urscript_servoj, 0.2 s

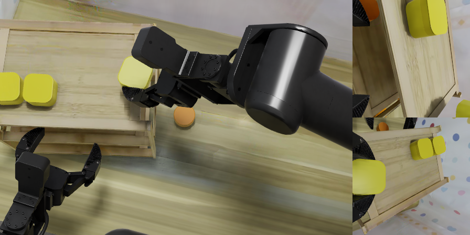R joints -63 -29 64 -117 -68 67 0, 384 108 340, 14 65 -75, 98 -21 0, 54. L joints 57 12 5 -144 7 26 -1, 274 234 211, 81 -11 -57, -15 -99 -2, 105. Camera 158 -1 1207, 18 3 -98, 15 -99 0
servoj([-1.0943, -0.5125, 1.1125, -2.0459, -1.1834, 1.1746, 0.0074]) # right
rq_move(125) # right
servoj([0.9947, 0.2106, 0.0822, -2.5068, 0.1286, 0.4600, -0.0216]) # left
rq_move(0) # left

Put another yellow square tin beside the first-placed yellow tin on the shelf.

servoj([-1.1386, -0.4524, 1.1713, -2.0060, -1.1304, 1.1572, 0.0850]) # right
rq_move(153) # right
